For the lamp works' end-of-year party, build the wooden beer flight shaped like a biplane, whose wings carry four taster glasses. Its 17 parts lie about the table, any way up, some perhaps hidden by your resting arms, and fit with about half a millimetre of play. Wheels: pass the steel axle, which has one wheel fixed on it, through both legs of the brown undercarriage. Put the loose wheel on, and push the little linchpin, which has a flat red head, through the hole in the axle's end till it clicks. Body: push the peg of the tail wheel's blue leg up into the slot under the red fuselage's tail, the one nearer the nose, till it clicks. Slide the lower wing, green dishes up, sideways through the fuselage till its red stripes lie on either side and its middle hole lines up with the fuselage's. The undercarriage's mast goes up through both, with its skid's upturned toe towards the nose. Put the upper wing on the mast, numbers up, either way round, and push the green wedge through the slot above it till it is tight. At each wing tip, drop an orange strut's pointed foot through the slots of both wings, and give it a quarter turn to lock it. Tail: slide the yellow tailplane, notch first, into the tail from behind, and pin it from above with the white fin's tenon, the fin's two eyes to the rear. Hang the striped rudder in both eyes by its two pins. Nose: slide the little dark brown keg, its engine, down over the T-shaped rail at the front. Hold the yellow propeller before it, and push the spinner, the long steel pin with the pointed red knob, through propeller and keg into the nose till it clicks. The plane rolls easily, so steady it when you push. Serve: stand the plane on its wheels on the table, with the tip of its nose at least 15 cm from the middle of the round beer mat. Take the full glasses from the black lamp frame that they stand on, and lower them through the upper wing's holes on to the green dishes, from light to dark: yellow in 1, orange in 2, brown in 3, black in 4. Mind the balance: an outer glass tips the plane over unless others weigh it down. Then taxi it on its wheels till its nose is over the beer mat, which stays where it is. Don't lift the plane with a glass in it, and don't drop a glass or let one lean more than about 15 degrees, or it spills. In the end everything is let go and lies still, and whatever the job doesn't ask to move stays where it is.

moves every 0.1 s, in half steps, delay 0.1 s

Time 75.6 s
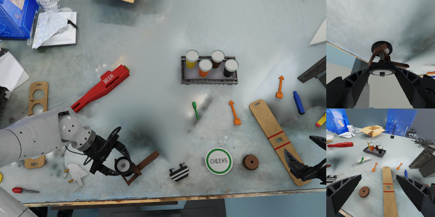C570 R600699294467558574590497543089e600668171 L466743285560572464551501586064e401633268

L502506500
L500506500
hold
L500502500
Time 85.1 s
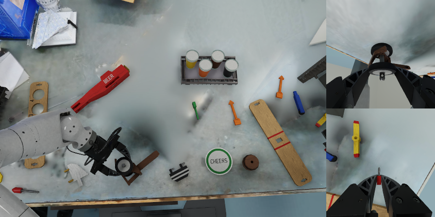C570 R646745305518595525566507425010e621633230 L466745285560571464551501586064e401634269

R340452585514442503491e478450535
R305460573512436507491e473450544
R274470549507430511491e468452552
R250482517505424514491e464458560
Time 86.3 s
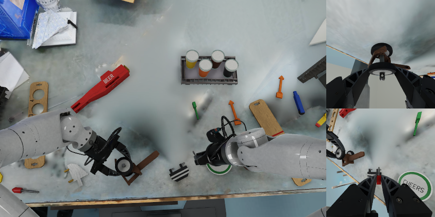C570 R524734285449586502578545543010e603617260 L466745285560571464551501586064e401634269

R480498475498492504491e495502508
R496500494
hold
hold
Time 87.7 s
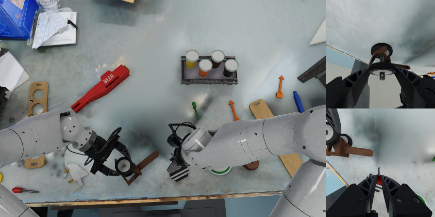C570 R506743291479597509564507576010e573622284 L466745285560571464551501586064e401634269

R357500452512466497491e395552545
R370494441508472503491e410548532
R395490447506480504492e432540519
R436490464502488504492e459526511
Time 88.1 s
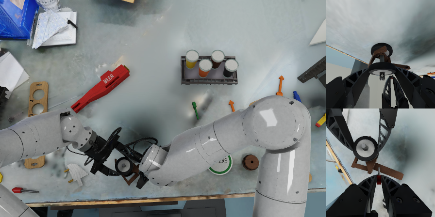C570 R481742281478597512548500588009e556630291 L466745285560571464551501586064e401634269

R471494482e484510503
R492498497
hold
hold
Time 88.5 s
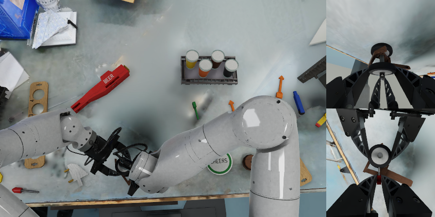C570 R477741279476597511546501589010e552632292 L466745285560571464551501586064e401634269

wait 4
R496500502
R494500506500502500491
R492500505
R490500505e476480492
R494500504e475474490
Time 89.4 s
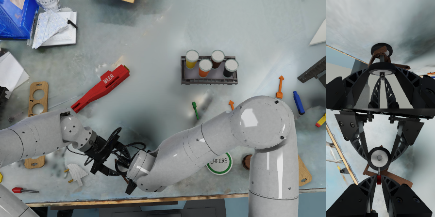C570 R475741279476596510547502588010e551632292 L466745285560571464551501586064e401634269

R497500510502502498491
R497500508
R496498506
R496498506
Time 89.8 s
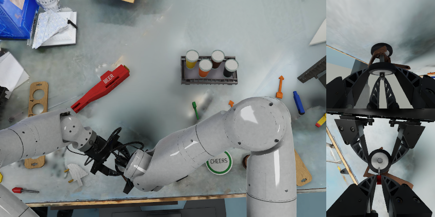C570 R475741280477597511548501588010e547629291 L466745285560571464551501586064e401634269

R494498506500502498491
R494498506e484486493
R494498504e486484493
R498500506
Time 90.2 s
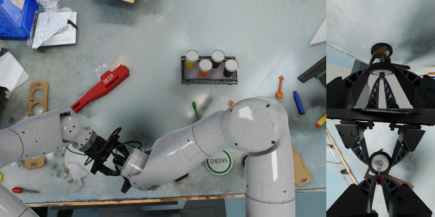C570 R473741281477597511548501588010e546628291 L466745285560571464551501586064e401634269

R498502506
R498502506
R498502504
R498502504
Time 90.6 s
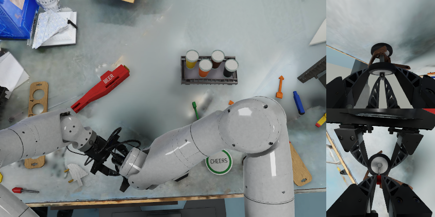C570 R472741282477597512548501588010e544628290 L466745285560571464551501586064e401634269

R498502502
R496502502e490490495
R496500502e490490495
hold
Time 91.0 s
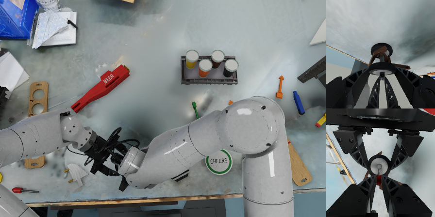C570 R472741282478597512548501588010e543627290 L466745285560571464551501586064e401634269

hold
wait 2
R496502504
R492502505
R494502506
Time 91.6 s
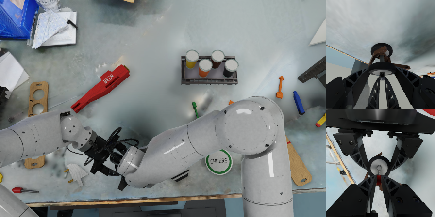C570 R471741283478597512548501588010e543627290 L466745285560571464551501586064e401634269

R494500504
R494500504
R494502504
R494502504
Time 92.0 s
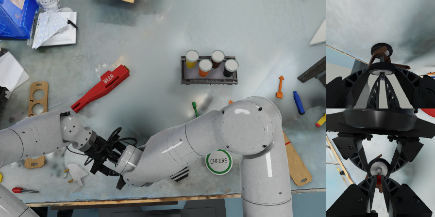C570 R469741283478597512548501588010e542627290 L466745285560571464551501586064e401634269

R496500504
R496500504
R496500504
R496502504
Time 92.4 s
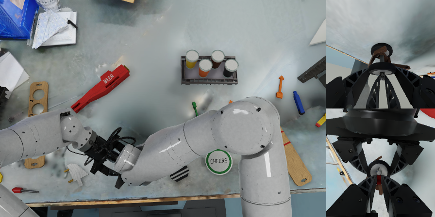C570 R468741284478597511548501588010e541627289 L466745285560571464551501586064e401634269

R494502504e490492495
R492500505e488492495
R490500505
R489500507
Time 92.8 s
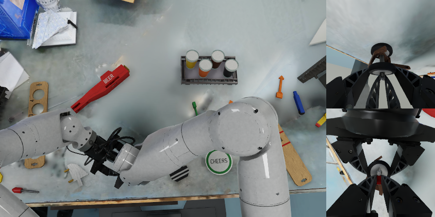C570 R468741284479597511548500588010e540627289 L466745285560571464551501586064e401634269

R489500507
R489498507
R489498507
R489498507
R489498507
R489498507
R489498507
R489498507
R489498507
R489498507
R489498507
R489498507
R490498505
R494500504
R496500502500500500492
R496498502500500500514
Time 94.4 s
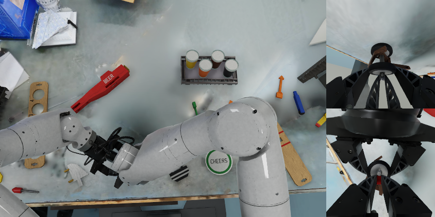C570 R468741284480597511548501588009e539627289 L466745285560572464551501586064e401634269

R496498504500500500513
R498500502500500502509
hold
hold
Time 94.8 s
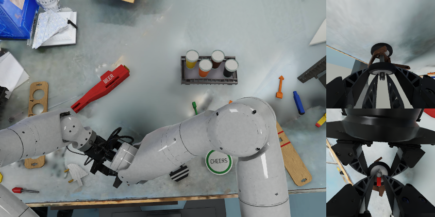C570 R467741284479597511548501588021e539626289 L466745285560572464551501586064e401634269

hold
R504490498
R506480498
R504472498
R504472498
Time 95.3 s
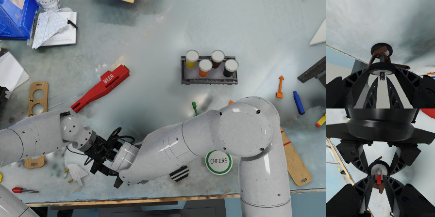C570 R468738284479597510548501588021e541625288 L466745285560572464551501586064e401634269

R504474500502500500539
R504476500502500500539
R502484500500500498525
R502494500500500498506
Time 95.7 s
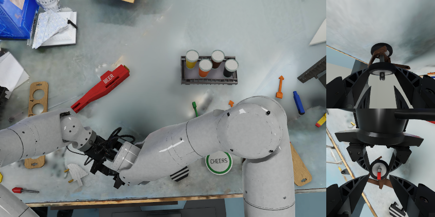C570 R469734283479597510548501588059e542622287 L466745285560572464551501586064e401634269

R500498504
hold
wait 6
L500502500500498500514
L500502500500498500513
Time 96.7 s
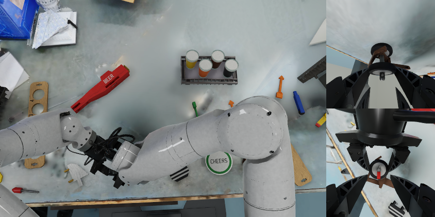C570 R469734283480597510548501588059e542622287 L466745286560572464551500586065e401634269

L500502500500500500511
hold
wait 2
L494492504
L489486507
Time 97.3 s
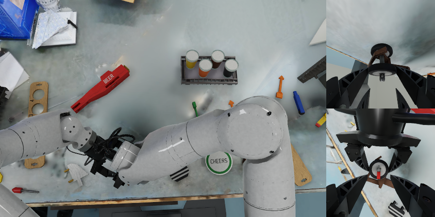C570 R469734283480597511548501588059e542622287 L466745285560572463551501586074e401634269

L487482511
L485482511
L485482511
L485482511
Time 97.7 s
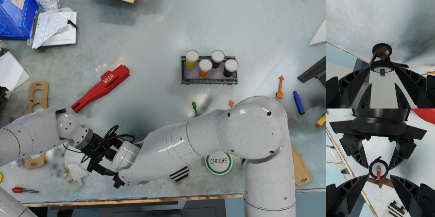C570 R469734283480597511548501588059e542622287 L463742287559572463552501586074e400633267

L485480513
L483478515
L489486509
L496494506
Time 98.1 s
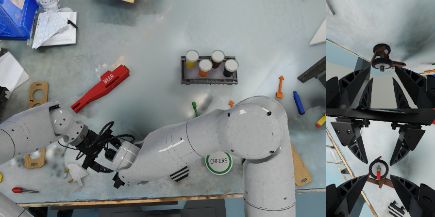C570 R469734283480597511548501588059e542622287 L460738289560572464551501586074e399631266

hold
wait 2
L496498504500496500500e496498494
L481494515502488502500e491492485
L458488529504478504500e482486471
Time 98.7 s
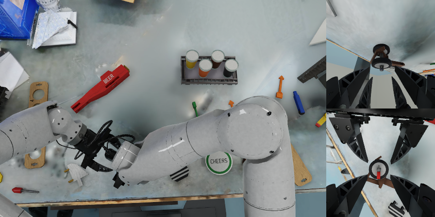C570 R469734283480597511548501588059e542622287 L458738290560572466548501587074e398630263

L439482544508470505500e473484454
L422476553510460503500e466484442
L410470556512452501500e461486427
L402468553512446499500e458492417
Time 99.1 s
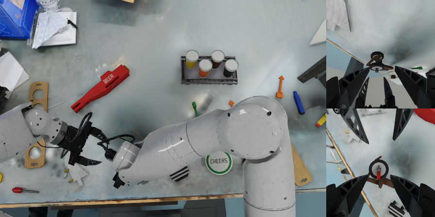C570 R469734283480597511548501588059e542622287 L444734299565575487524497597074e392628253

L402468551511442493500e458504411
L405470546509440489500e458518407
L413476538509440483500e460532407
L432484533510442477500e466548411
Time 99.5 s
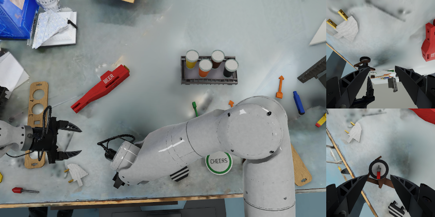C570 R469734283480597511548501588059e542622287 L424729308569570520481491598074e384632236

L450496531506446470500e469562422
L474504528504452464500e476576436
L498512532503458462500e483584451
L524516536501466462500e490588469
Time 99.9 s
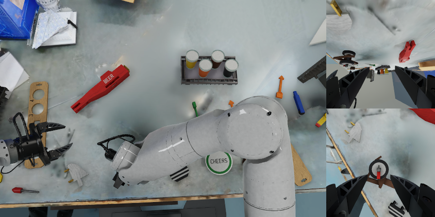C570 R469734283480597511548501588059e542622287 L417731313571553546447498585074e379645223

L545516539499474462500e495588486
L565514543499482462500e502586502
L579510548498490466500e505580516
L585510542496494470500e508570527
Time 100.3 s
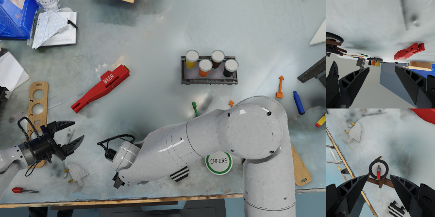C570 R469734283480597511548501588059e542622287 L429735320575535555437516576074e379661222

L585502540496498474500e512556533
L578498533496502478500e512546535
L566494529497504484500e512534533
L551496520499504490500e508524527
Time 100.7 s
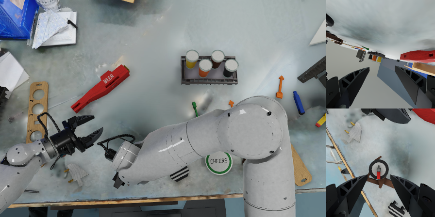C570 R469734283480597511548501588059e542622287 L444736326580525554441529575074e381670227

L531496514500502494500e505514516
L514498507e503506508
L502498502
L500500502
